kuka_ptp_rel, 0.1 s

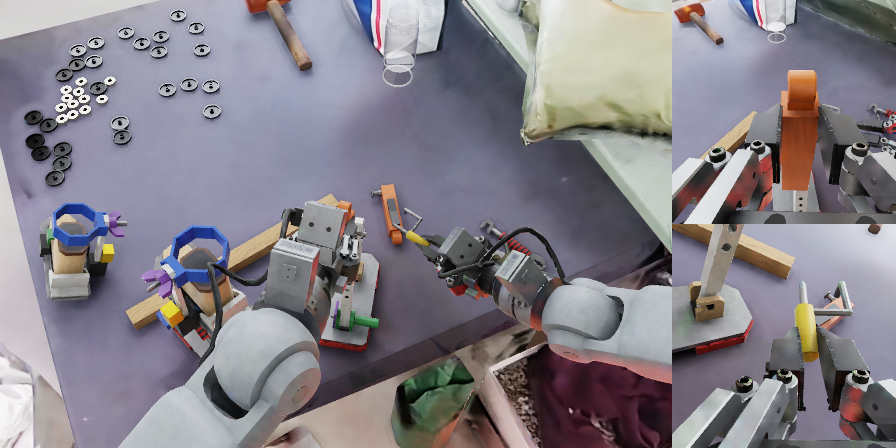R joints -27 22 -46 92 50 6 14, 573 -311 97, 86 25 -45, 42 -86 31, 13. L joints 18 -73 31 -104 -59 41 -31, 554 -163 281, 67 -60 -45, -67 -74 0, 23. Camera 107 52 1030, 50 -23 -84, -42 -91 0

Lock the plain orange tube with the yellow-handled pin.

R: PTP_REL {A1 0.53, A2 -0.32, A3 -0.13, A4 -0.75, A5 -0.87, A6 1.03, A7 -2.73}
R: GRIP(0.0)
L: PTP_REL {A1 -1.98, A2 -2.27, A3 0.92, A4 3.01, A5 -2.94, A6 -0.05, A7 -2.43}
L: GRIP(8.3)
